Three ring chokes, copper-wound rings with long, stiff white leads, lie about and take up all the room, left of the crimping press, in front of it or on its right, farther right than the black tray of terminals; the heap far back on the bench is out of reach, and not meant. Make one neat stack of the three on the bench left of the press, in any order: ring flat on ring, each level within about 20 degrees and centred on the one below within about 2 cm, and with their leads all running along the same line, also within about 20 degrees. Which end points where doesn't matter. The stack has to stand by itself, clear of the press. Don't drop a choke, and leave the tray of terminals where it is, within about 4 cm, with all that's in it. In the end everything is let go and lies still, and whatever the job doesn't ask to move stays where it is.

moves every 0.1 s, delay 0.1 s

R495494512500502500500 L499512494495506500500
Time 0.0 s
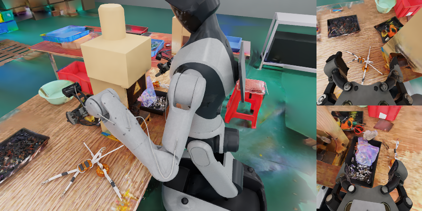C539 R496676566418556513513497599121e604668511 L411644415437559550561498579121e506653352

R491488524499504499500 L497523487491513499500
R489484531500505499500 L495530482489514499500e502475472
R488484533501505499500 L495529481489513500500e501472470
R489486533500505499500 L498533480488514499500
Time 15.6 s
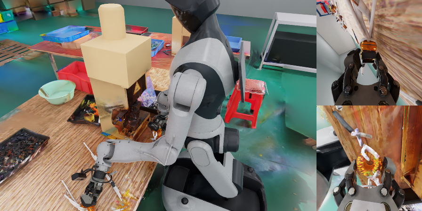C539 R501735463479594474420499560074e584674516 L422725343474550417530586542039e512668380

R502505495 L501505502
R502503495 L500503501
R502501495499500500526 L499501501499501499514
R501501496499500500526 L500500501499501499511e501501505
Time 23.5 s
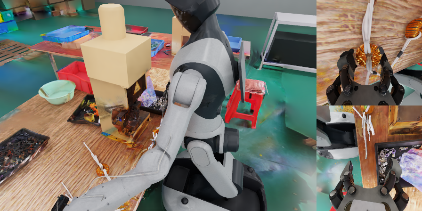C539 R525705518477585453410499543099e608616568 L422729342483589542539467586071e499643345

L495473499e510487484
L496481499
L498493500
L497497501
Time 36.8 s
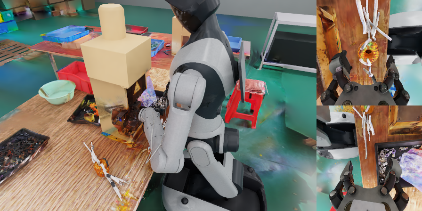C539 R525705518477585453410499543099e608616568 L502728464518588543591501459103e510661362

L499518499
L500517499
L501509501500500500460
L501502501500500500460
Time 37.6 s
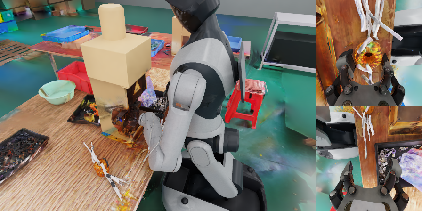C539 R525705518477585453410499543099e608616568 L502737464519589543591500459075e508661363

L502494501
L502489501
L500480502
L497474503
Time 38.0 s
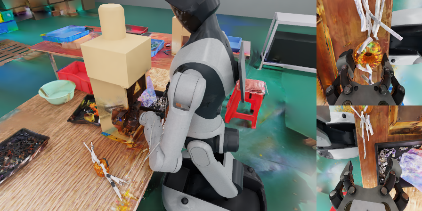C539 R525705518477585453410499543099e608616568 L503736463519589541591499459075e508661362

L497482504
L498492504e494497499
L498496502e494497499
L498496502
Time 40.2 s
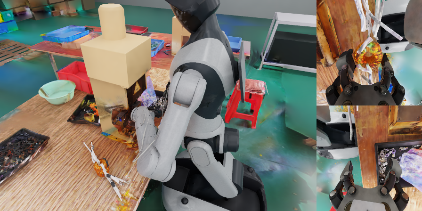C539 R525705518477585453410499543099e608616568 L498715440524591533588493453075e499642344

L493490471496500500490
L487489465495500501490
L492494478497500500490
L491493478497500500490e494475489
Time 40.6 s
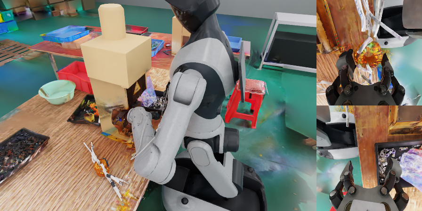C539 R525705518477585453410499543099e608616568 L495711431524593529588492453075e498634338

L490489472496499500490e494466486
L484489464495499502490
L490493478497499501490
L489493478496498501490
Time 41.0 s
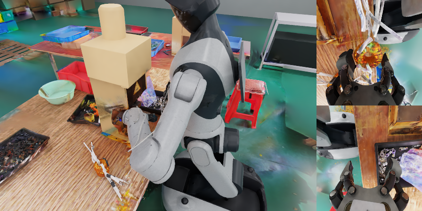C539 R525705518477585453410499543099e608616568 L490706420523594525589490455075e497621333

L487490473496498500490
L481488466495497501490
L487493477496498501490
L486494477496497501490
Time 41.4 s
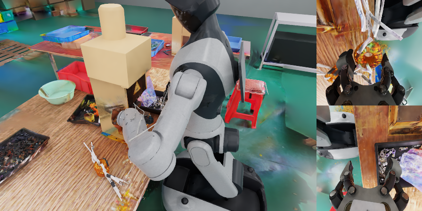C539 R525705518477585453410499543099e608616568 L486702411523595522590488458075e497610330

L483490473496496501490
L476488466495495502490
L484493477497496501490
L483493478497495501490
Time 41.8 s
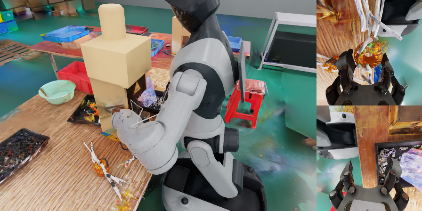C539 R525705518477585453410499543099e608616568 L480698402521596520592488463075e498599328

L480491474496494501490
L473489467495493502490
L482493479497495502490
L480493480497494502490
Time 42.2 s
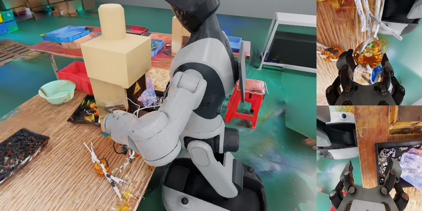C539 R525705518477585453410499543099e608616568 L473694394519597518595487470075e499590328

L476491477497491501490
L469489470496489502490
L479493480497493501490
L478494482498492501490
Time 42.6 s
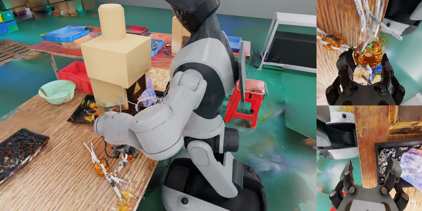C539 R525705518477585453410499543099e608616568 L465690387516597518597487481075e500584329

L472493480499488501490e499490503
L468492477498487503490e498489503
L467494478498486503490
L466497481499484502490
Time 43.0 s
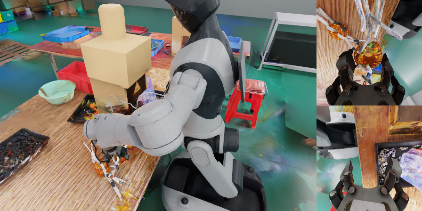C539 R525705518477585453410499543099e608616568 L456688381512597520599488497075e500582329

L473498485499488502490
L476500490500488501490
L471502491501484502490
L465504491502481504490
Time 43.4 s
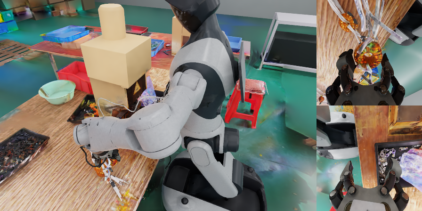C539 R525705518477585453410499543099e608616568 L445687377506597522598490516075e499585329

L467505494502481503490
L470508498503482503490
L471510501504482504490
L475511502503484504490
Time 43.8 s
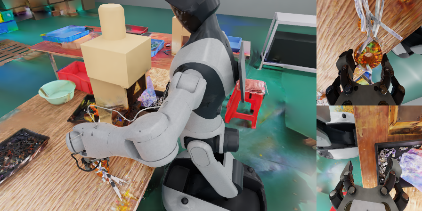C539 R525705518477585453410499543099e608616568 L433690377495596527591493541075e498592329

L479510503503487504490
L483507502503489504490
L486506501502491503490
L491507500501493502490
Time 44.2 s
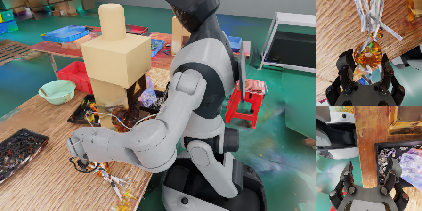C539 R525705518477585453410499543099e608616568 L425694380485594530582495557075e497598329

L492506500501494502490
L493504499500495502490
L494504498500496501490
L494504499500497501490
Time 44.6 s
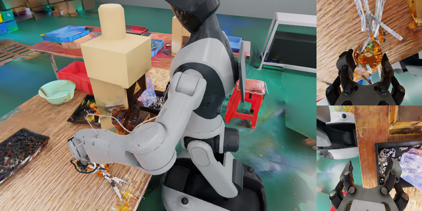C539 R525705518477585453410499543099e608616568 L422696381480593531578496563075e497601329

L493504499500496502490
L493503498500496502490
L496502497
L498501497
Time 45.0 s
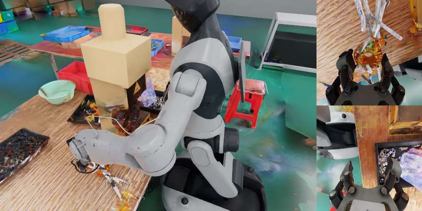C539 R525705518477585453410499543099e608616568 L421698382477592531575497566075e497603329

L497500495
L497500495
L497499495
L497499495
L498499496
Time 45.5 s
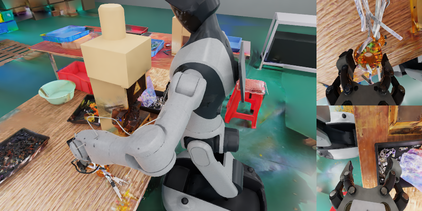C539 R525705518477585453410499543099e608616568 L421698382477592531575496566075e497603329

L498499498
hold
hold
hold
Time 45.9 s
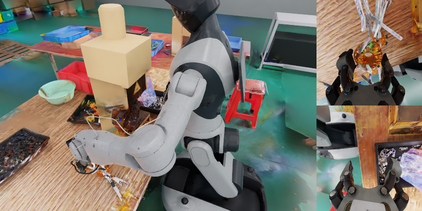C539 R525705518477585453410499543099e608616568 L420698381477592530575497566075e497604329

hold
L505503514
L510505528
L513505536
L510514527
L506520517
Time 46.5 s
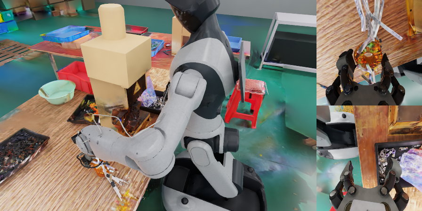C539 R525705518477585453410499543099e608616568 L423700390476592530574498567075e497608330

L507522512
L504515508
L502512504
L502512502
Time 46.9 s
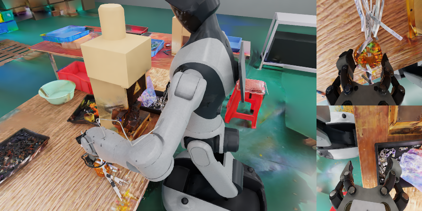C539 R525705518477585453410499543099e608616568 L424707394476592530575497566075e496615331

L502512501
L502509502
L502508502
L502507502
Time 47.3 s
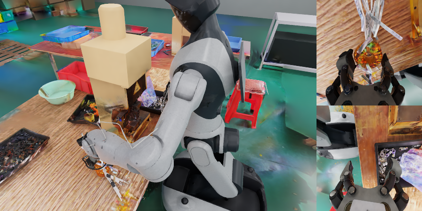C539 R525705518477585453410499543099e608616568 L424710394476593530574498567075e496618332

L502507502
L502505502
L502505502
L501506502
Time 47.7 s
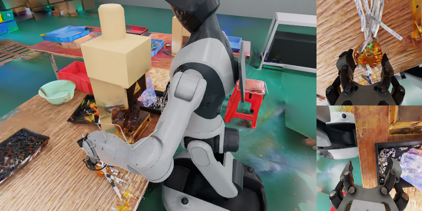C539 R525705518477585453410499543099e608616568 L424712394476592530574498567075e496619332

L502505501501500500525
L502502502501500500525
L503502500500500499521
L505504500499500498505
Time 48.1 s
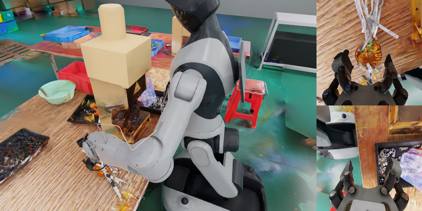C539 R525705518477585453410499543099e608616568 L423713395475592531574498567096e496620333

L505504500
L505504500
L505504500
L503503500
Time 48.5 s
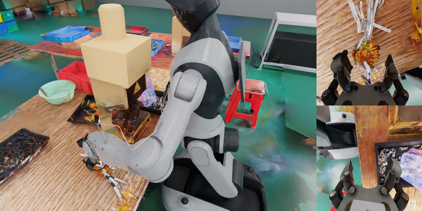C539 R525705518477585453410499543099e608616568 L424713395476592530574497567098e496620333

L502501500
hold
hold
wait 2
L500487499500500500514
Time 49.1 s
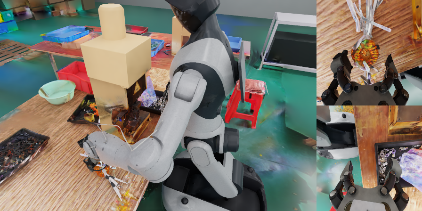C539 R525705518477585453410499543099e608616568 L425714395477592530574497567098e496619332

L499475499500500500514
L496459498500500501509
L496450498
L499446497
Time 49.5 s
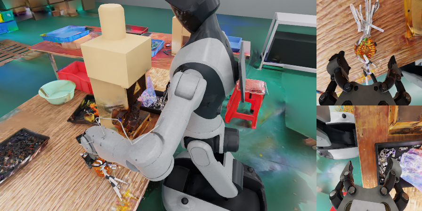C539 R525705518477585453410499543099e608616568 L425705395478593531574496567111e496614331

L503447496
L502469497
L499490498
hold
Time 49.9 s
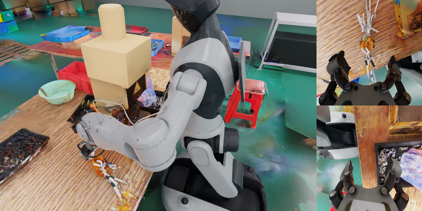C539 R525705518477585453410499543099e608616568 L426686393477592530574497567112e497597329

hold
hold
hold
hold
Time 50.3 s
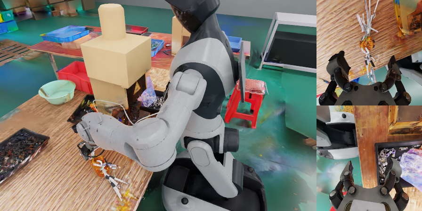C539 R525705518477585453410499543099e608616568 L426686393477592530574497567112e497597329

hold
hold
hold
hold
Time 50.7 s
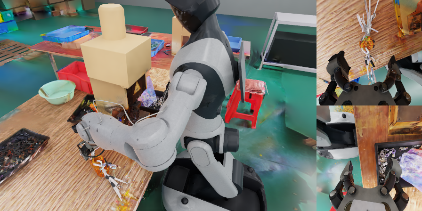C539 R525705518477585453410499543099e608616568 L426686393477592530574497567112e497597329

hold
hold
hold
hold
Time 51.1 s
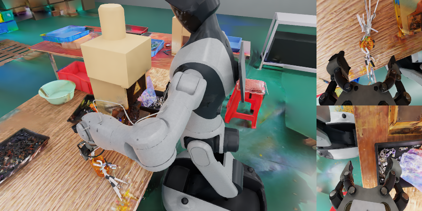C539 R525705518477585453410499543099e608616568 L426686393477592530574497567112e497597329

done
